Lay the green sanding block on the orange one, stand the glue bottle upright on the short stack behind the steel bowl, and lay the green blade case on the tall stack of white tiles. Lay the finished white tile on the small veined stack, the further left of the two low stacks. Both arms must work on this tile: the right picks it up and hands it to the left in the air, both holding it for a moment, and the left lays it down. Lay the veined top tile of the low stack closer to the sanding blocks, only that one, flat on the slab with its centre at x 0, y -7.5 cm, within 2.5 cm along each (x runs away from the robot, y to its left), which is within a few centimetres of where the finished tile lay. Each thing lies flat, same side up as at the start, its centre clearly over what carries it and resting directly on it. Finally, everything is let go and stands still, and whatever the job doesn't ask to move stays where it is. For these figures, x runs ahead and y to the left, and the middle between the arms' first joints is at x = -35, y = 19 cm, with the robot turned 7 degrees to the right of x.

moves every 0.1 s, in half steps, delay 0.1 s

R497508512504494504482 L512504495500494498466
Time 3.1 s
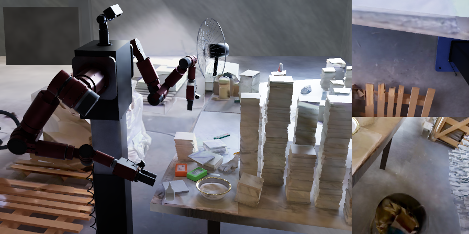C520 R481687590592537488500468405078e349655606 L521687808497600502490501401078e478665815

R496516524509488507482 L521506492502490496466
R489534553516472515495 L546514481503478490482
R486550578524460520500 L568520473504466483500
R482556584524456522500e547466329 L585526465506458481500
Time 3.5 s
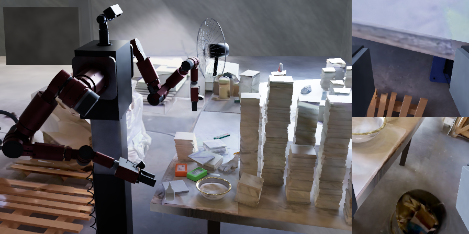C520 R480693599589545506516480403059e351652591 L529690805503600503504503400043e479665812

R482554582524456522500e570468338 L599530460506452477500
R487540556514466515500 L600530458506452477500
R493522531507480507500 L600530458506452477500
R497510514504492504500 L589526461504458480500
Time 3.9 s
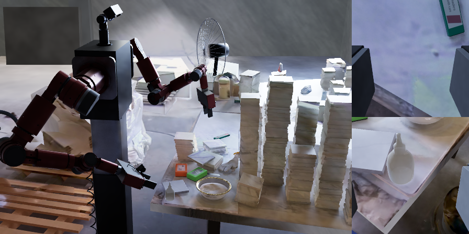C520 R477702613578552535542499409059e361647565 L550697797518598512540504409043e482662804

L575522466504464483500
L552514477503476490500
L531506485501486494500
L514502495502494498500
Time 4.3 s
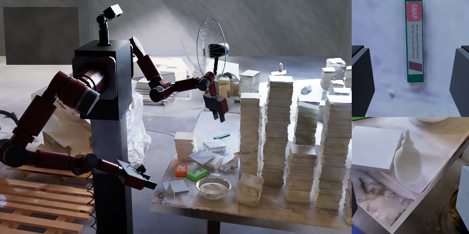C520 R477703614576553537544500410059e363647562 L564701791525595519561500421043e486656798

hold
hold
hold
R509508505498498504500 L502510502
R517516508495496509500 L502522502500500498500
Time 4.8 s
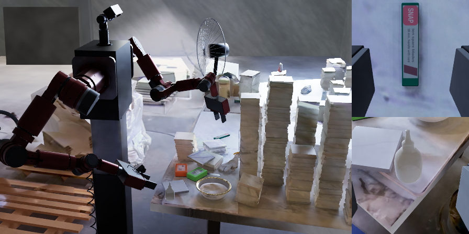C520 R477704614576553538544500410059e365647561 L566701791525595520562500421043e487656797

R540534518489490515500 L502548504504498496500
R559550526486488523500 L503570506506498495500
R567548524484488520500 L501580508506500495500
R566542522485488514500 L503580510504500496500
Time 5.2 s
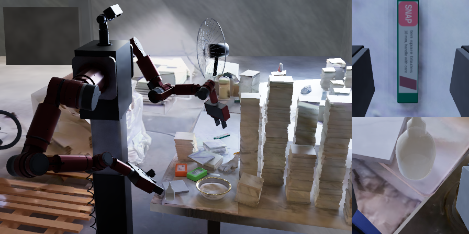C520 R485713619564567538549502413059e386651552 L567712791529593522562500422043e484659798

R552534521493492509500 L503566512
R542526518496496504500 L505548512502500500500
R527524513 L507534509
R521520512 L507526507
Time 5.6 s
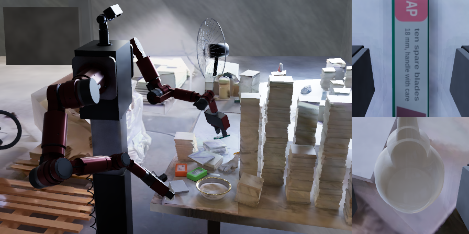C520 R494721623558573537553500415059e403656552 L568725793530592524562500421043e483660799

R511512509500500500495 L504512504500500500495
R504502504500500500495 L500502502500500500495
R500500500500500500490 L500500502500500500490
R500500500500498500490 L500500502500500500490
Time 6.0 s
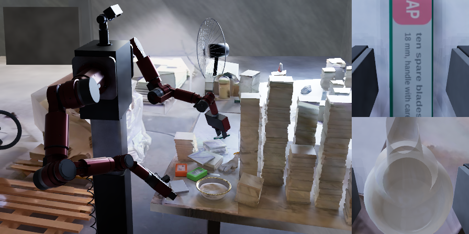C520 R496723624558573537553501415052e406658554 L569727794530592524562500421036e483660799

R500500500500498500490 L500500500500500500490
R500500500498500500490 L500500500500500500490
R500500500498500500490 L500500500500500500490
R500500500500500500490 L500500500500500500490
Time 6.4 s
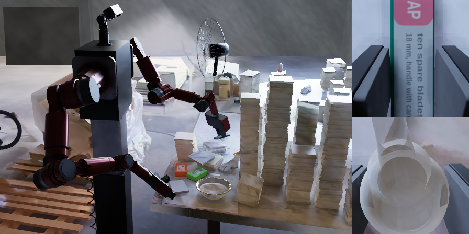C520 R496723624557573537554500416039e406658554 L569727794530592524562500421023e483660799

R500500500500500500490 L500500500500500500495
R500500500500500500495 L500500500500500500495
R500500500500500500495 L500500500500500500495
R500490500500500500495 L500488500500500500505
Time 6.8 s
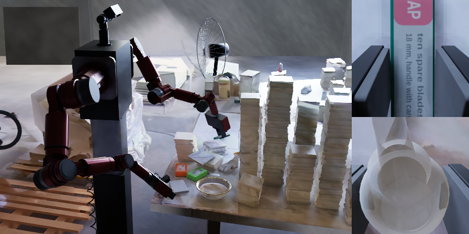C520 R496723624557573537554500416039e406658554 L569727794530592524562500421023e483660799

R500478500500500500505 L500478500
R508454499 L497454494
R514434499 L493434489
R524424500 L488426483
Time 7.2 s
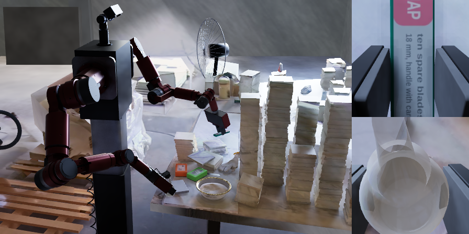C520 R497716624557574537553501416039e408656552 L568720794530592524562501421023e483660799

R528422501 L486426479
R522442500 L490448483
R516464498 L497468488
R508484499 L497484494
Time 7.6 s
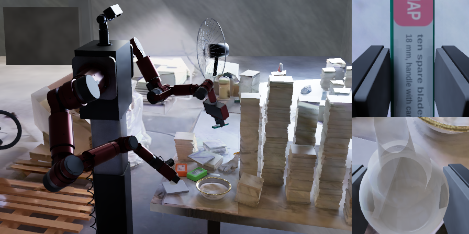C520 R501703624557573537554501416039e413653549 L565707790530592524562500421023e483660797

R502494500 L500494498
hold
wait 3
R514498501500502500500 L493498489500506500500
R528498501500504500500 L484496479500512500500
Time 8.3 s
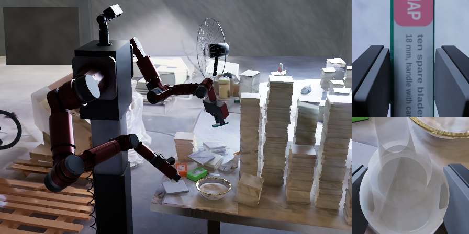C520 R502702624557573537553500415039e415653550 L565706790530592524561500421023e483660796

R560494502500510500500 L463490455500528500500
R587492503500516502500 L445486435500542500500
R609486509500520502500 L432486418500552500500
R622484510500522502500 L425484409500560500500
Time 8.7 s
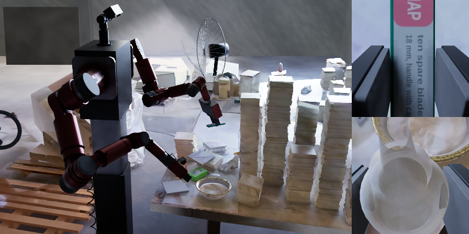C520 R516701624559575530545501411039e426656555 L556703779536592516539501408023e477665796

R628480512502520502500 L420482405498562500500
R628482510502520502500 L420480405498560500500
R628482510500522502500e592492575 L421480407500560500500
R626482510500522502500e591484583 L421480407500560500500
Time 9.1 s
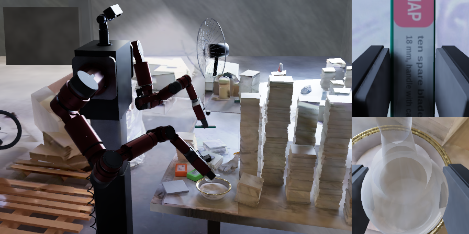C520 R542699624561576520529502404039e447656568 L540698759539592498494500400023e470671795

R624482514500520502500 L420480405500560500500
R626484512500520502500 L420480405500562500500
R618482512500520502500 L427480413500556500500
R608482511500518500500 L434480420498552500500e486498463
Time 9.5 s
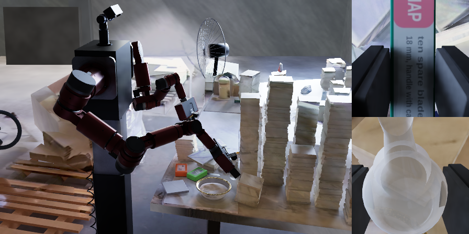C520 R568697625562578510513502401039e464650586 L523694739534592481450501413023e467672793

R575498511500512500500e544464596 L452498440498538500500e477504468
R547514507498508500500e524476584 L466514459498522502500
R521524512 L482524482500512500500
R509522505 L493526495
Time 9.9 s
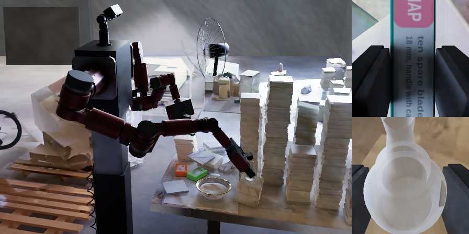C520 R582699626562578504505502400038e473643603 L514694728528592473431500428023e464673788

R502514502 L496518500e479508490
R500504502 L498506500e482504484
hold
hold
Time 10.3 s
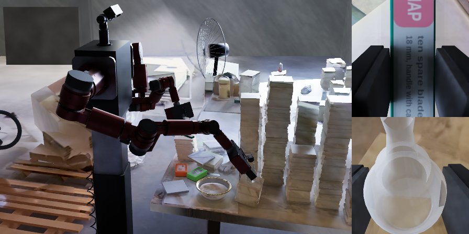C520 R583701626562578504504501400038e474642606 L513697727528592473430500429023e461674788

hold
hold
R500500502502500500526 L500500500500500500522
R500500502502500500526 L500500500500500500522
R500500502500500500513 L500500500500500500510
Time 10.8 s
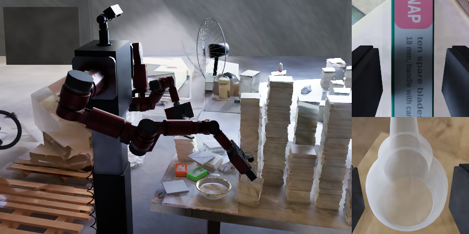C520 R583701626562578504504502400057e474642606 L513697727528592473430500429039e461674788

hold
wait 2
R492488501 L500484500
R484478500 L502468500
R467456495500502502500 L522456476491500493500
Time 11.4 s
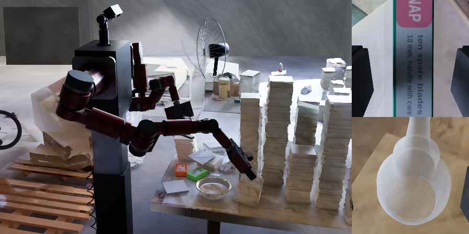C520 R582699627562578504505502400064e473643603 L513695728528592473430500429045e461674787

R453436495 L540452454484500485500e497488466
R452450503510516503500 L554462436480500478517e487496471
R451474513519530508500e486524501 L560472420473500474517
R448496527525540514510e489528527 L545486445482500482505
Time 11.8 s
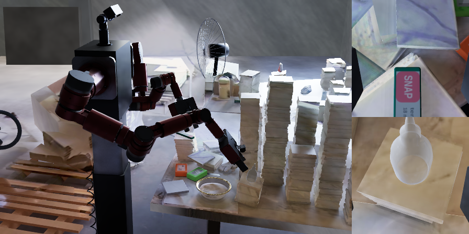C520 R573689626560580502495507400064e471646596 L523686716540583461430500429059e462672782

R448512539534548517510 L525494469489500489500
R448516539534550517500 L513498487495500494500e487502489
R445516538532550517500 L502502500e484502485
R445516538534550517500
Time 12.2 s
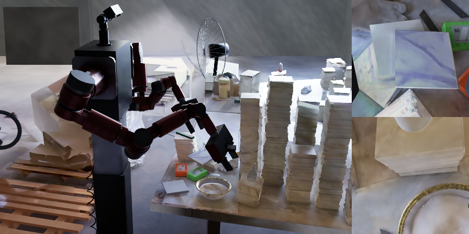C520 R561691633551586501457526413074e469650602 L528685710546577455430501429062e460672781

R445516538534550517500
R445516538534550519500e480526542
R446516540534552519500e478528544
R444516544534552519500
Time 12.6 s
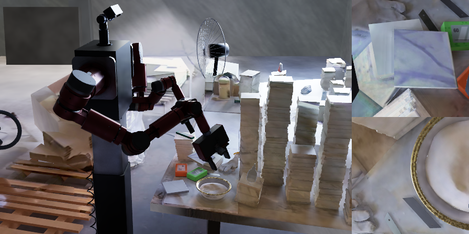C520 R550694640540591506424536446074e465655608 L528685710546577455430501429062e460672780

R446516540534550517500
R446516540534552517500
R445518538534552519500 Le491500491
R445516538534550519500 Le491500491
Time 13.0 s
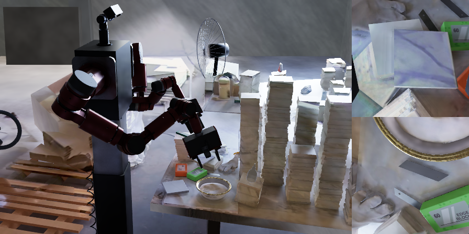C520 R538697648532594515406534490074e459661615 L528685710546577455430501429062e459672780

R443516538534552519500
R443516538534552519500
R443518538534550519500
R449516535530546515500e442528544
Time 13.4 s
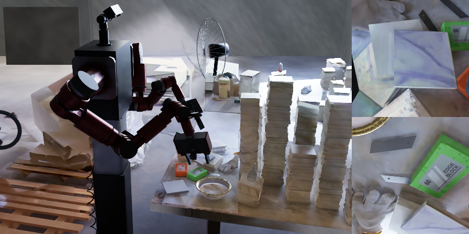C520 R527700655528592527408517535074e450667621 L528684710546577455430501429062e458672779

R455514531528542515500e444522542
R466510525519528512500
R479506514511516507500
R491504507506508501500
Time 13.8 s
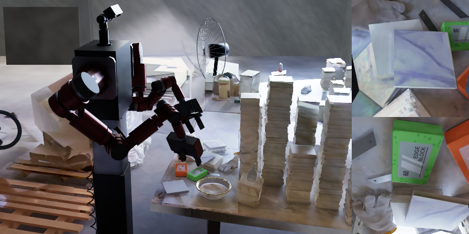C520 R519703660528590535420502559074e441671628 L528684710546577455430501429062e458672779

R496502502
hold
hold
hold
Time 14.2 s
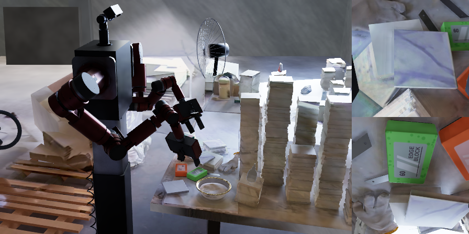C520 R518703661528589536421500561074e440672628 L528684710546577455430501429062e458672779

R505510508
R509518513500502500500
R519540528500506502500
R528558541500510502500
R528560541498508500500
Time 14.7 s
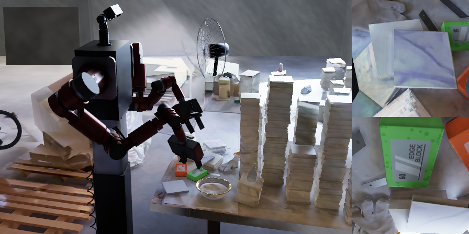C520 R522710665529589535423500564074e440672630 L528684710546577455430501429062e458672779

R526560540498506500500
R521550530e514494495
R516540521500502500500e515496488
R513534509
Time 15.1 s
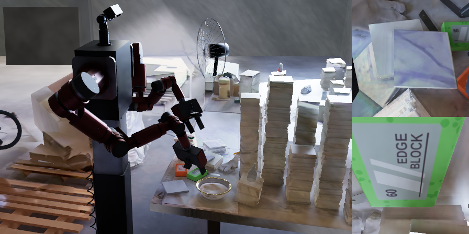C520 R527721673530589534426500567074e441670631 L528684710546577455430501429062e458672779

R509528509
R505514506500500500490
R502502502500500500490
R500500500500500500481
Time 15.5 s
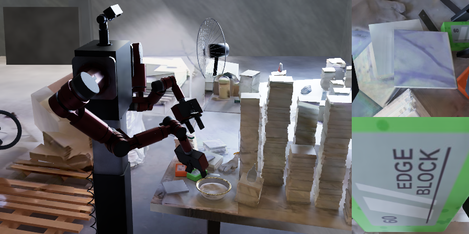C520 R528726674531589533426500567065e443669631 L528684710546577455430501429062e458672779

R500500500500500500481
R500500500500500500481
R500500500500500500490
R500500500500500500490
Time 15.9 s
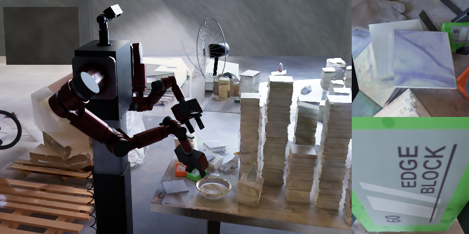C520 R528725674531589533426500567054e443670631 L528684710546577455430501429062e458672779

R495488490500500500490
R490478483
R482454480
R474432478
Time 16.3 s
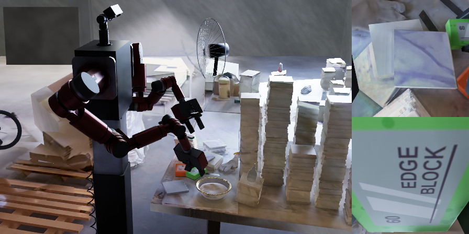C520 R527721672531589533426500567054e442670630 L528684710546577455430501429062e458672779

R479442488
R485462495e499504488
R492482499e503502488
R498496496
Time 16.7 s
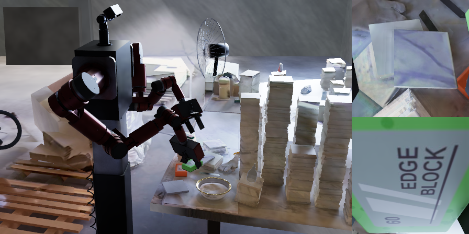C520 R523711670531589533426500567054e440671629 L528684710546577455430501429062e458672779

hold
hold
hold
R496502504500496500490
R493502509500488500490
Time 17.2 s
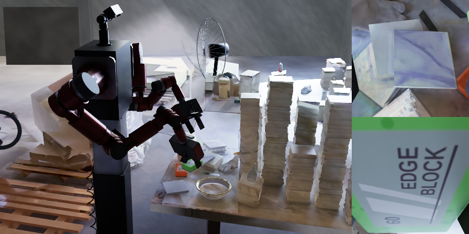C520 R522711670531589533426500567054e440671628 L528684710546577455430501429062e458672779

R482504520500474500490
R473506529500464500490
R466510538500452500490
R460510544500444500490
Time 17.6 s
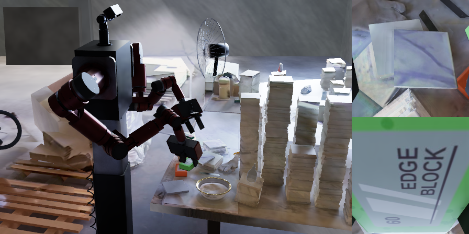C520 R517712676522589540412500548054e442671628 L528684710546577455430501429062e458672779

R464508540500446500490
R466508538500450500490
R475514529498464500490
R482518522500474500490
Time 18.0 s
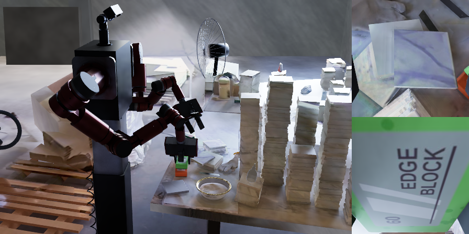C520 R510715684505589545401500512054e445669627 L528684710546577455430501429062e458672779

R491522513500486500490
R498522504
R500512500
R500504500e503500490
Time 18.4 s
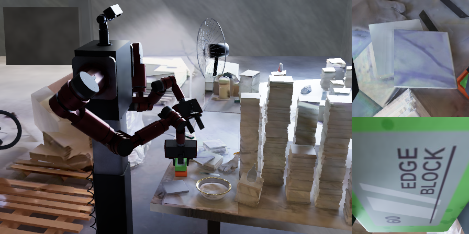C520 R508719686501589545400500503054e446668628 L528684710546577455430501429062e458672779

Re505500489
hold
hold
hold
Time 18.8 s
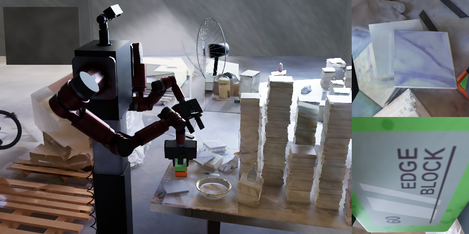C520 R508719686501589545400500503054e447668627 L528684710546577455430501429062e458672779

R500500500500498500521
R500500500500498500521
R500500500500500500511
hold
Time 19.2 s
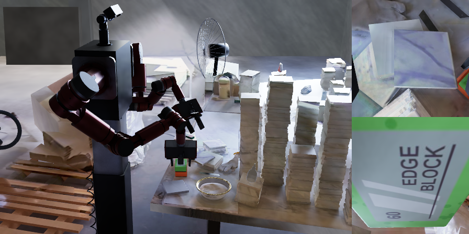C520 R508719686501589545400500502074e447668627 L528684710546577455430501429062e458672779

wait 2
R500488496
R501476490
R500460476499500492500
R498448464497500486500
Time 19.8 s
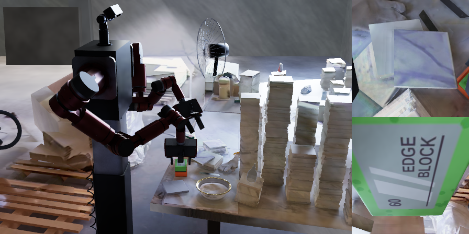C520 R508715685502589545400501502074e446669626 L528684710546577455430501429062e458672779

R491472447491502473490
R488496435488502457490
R476514424485502447481
R473516414482502443481
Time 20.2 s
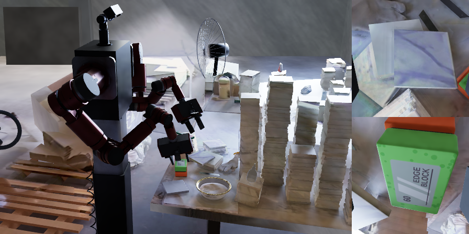C520 R507709673527588538404528503058e434675618 L528684710546577455430501429062e458672779

R467520413480502444481
R467520413480504444481
R454524418480504444486e317486438
R442526423482504443493e309462461
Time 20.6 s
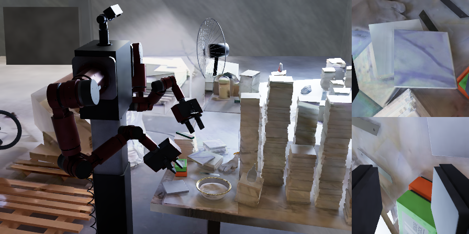C520 R504710655566570526427569500026e403680604 L528684710546577455430501429062e458672779

R436528446488504459500
R438530466491504473500
R457512472495506474500
R464518483497502488500
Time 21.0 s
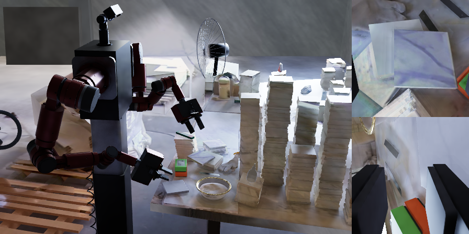C520 R494712644587546519454589496022e373672603 L528684710546577455430501429062e458672779

R475518486497504492500
R479510488499502486500e494496458
R451520491496504480500e516498382
R453512495496500480500e519498392
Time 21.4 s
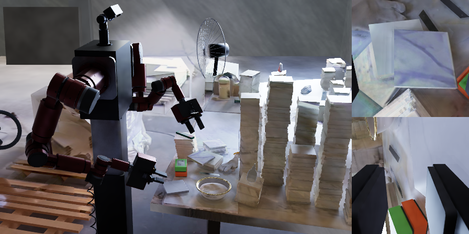C520 R488715642591538515462593498022e366668605 L528684710546577455430501429062e458672779

R438512500498496476500
R445510497500502478500
R458512504499498488500
R482506504
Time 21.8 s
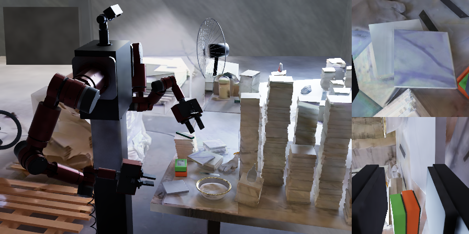C520 R477717641596523514477597497022e369668589 L528684710546577455430501429062e458672779

R496504500
hold
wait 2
R506508503500496500500
R515516507500492500500
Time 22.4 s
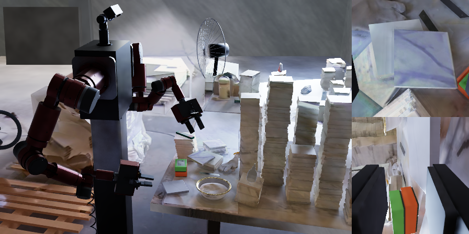C520 R476718641596522515478597497022e370668588 L528684710546577455430501429062e458672779

R527530511498488500500
R536540515498482500500
R533530511500488498500
R527516505
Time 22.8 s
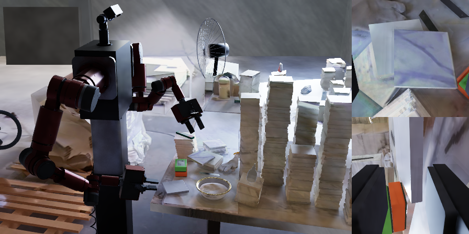C520 R481724644594523524478597495022e377671586 L528684710546577455430501429062e458672779

R525508508
R527506507
R527504509
R527500509
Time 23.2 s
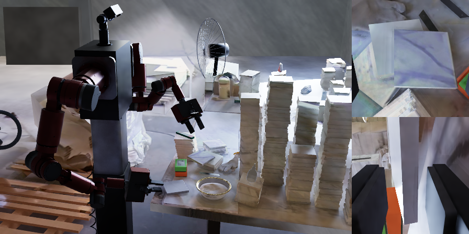C520 R486726645594522524479598495022e382674587 L528684710546577455430501429062e458672779

R525500508
R523500506
R512500503498498500490
R504500502498498500490
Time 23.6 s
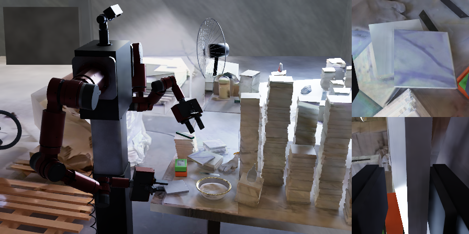C520 R491727647594522525479598495019e385675589 L528684710546577455430501429062e458672779

R500500500500500500488
R500500500500500500489
R500500500500500500490
R500500500500500500494
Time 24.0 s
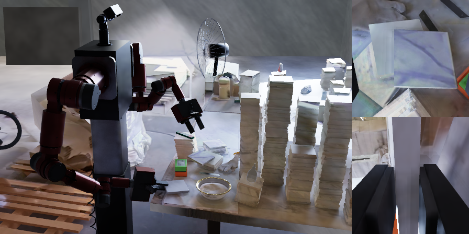C520 R491727647594522525479598494012e386675588 L528684710546577455430501429062e458672779

R500500500500500500494
R500486500500500500494
R500472500
R502452504502496496490
